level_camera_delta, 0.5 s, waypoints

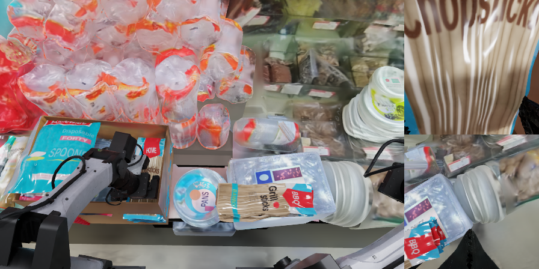R 418 574 202, 11 87 48, 90 12 -42, 0. L -160 810 239, 27 96 -2, 96 -27 -2, 93. Camera 1587, 1 88 48, 100 -1 0

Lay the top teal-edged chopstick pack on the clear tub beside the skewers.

R500501500500500500500 L488494503502503521501
